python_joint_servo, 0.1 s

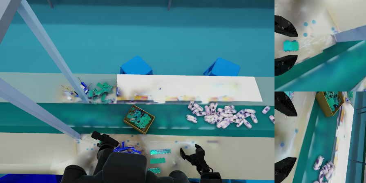R joints 55 -35 -21 -108 -29 4 18, 252 -424 146, 74 19 -65, 25 -97 0, 105. L joints 15 1 -14 -99 55 1 77, 296 246 63, 19 46 -87, 93 -37 0, 52. Camera 58 -38 1457, 44 0 -90, 1 -100 1
right.servo_j([0.961, -0.603, -0.360, -1.879, -0.513, 0.072, 0.320])
right.gripper.move(0.105)
left.servo_j([0.268, 0.013, -0.241, -1.732, 0.955, 0.023, 1.341])
left.gripper.move(0.052)

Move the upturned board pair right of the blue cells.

left.servo_j([0.253, 0.043, -0.267, -1.718, 0.986, -0.025, 1.361])
left.gripper.move(0.053)
